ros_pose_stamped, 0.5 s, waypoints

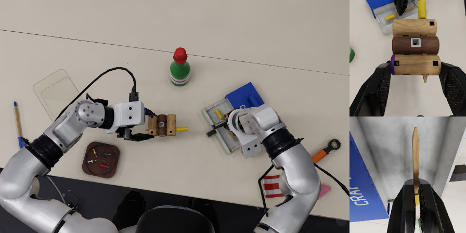R 331 -99 33, 15 23 -96, -58 81 10, 4. L 276 92 135, 11 -78 -62, -99 -14 -1, 50. Camera 88 7 970, 25 3 -97, 14 -99 0
right_pose: {position: {x: 0.3309, y: -0.0987, z: 0.0335}, orientation: {x: -0.298, y: 0.945, z: 0.086, w: 0.105}}
right_gripper: {position: 0.0044}
left_pose: {position: {x: 0.2762, y: 0.0920, z: 0.1351}, orientation: {x: 0.679, y: -0.591, z: 0.331, w: 0.284}}
left_gripper: {position: 0.0497}

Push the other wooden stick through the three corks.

right_pose: {position: {x: 0.3080, y: -0.0914, z: 0.0807}, orientation: {x: -0.061, y: 0.994, z: 0.062, w: 0.072}}
right_gripper: {position: 0.0000}
left_pose: {position: {x: 0.2763, y: 0.0919, z: 0.1354}, orientation: {x: 0.678, y: -0.592, z: 0.331, w: 0.284}}
left_gripper: {position: 0.0087}
